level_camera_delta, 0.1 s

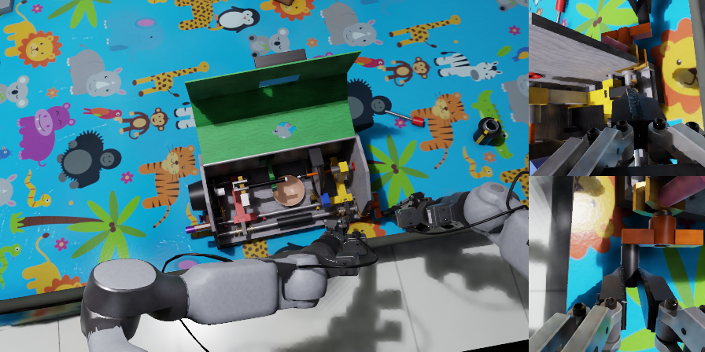R 305 1341 416, -44 86 27, -19 -38 90, 14. L 191 1288 385, 38 68 62, 16 62 -77, 0. Camera 1605, 0 93 36, 100 0 0

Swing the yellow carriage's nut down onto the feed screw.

R500485500500500500494 L500500500500500500500
